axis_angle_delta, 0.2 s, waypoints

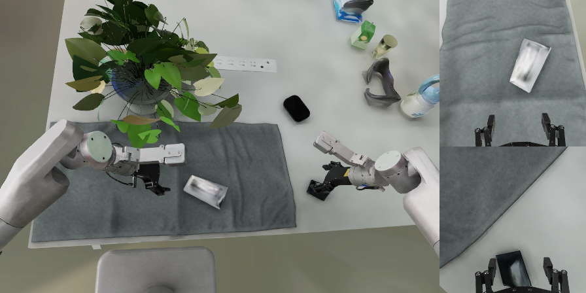R 363 -475 71, 23 17 -96, 76 -65 7, 69. L 370 -15 92, 4 -60 -80, -100 0 -5, 70. Camera 147 -1 860, 36 -20 -91, -7 -98 19

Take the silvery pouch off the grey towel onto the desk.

right position: 1.3 1.3 -0.3; rotation: 0.32 -0.45 -0.84 9.0; gripper: 7.0
left position: -0.9 -3.6 -0.3; rotation: 0.19 0.05 -0.98 7.2
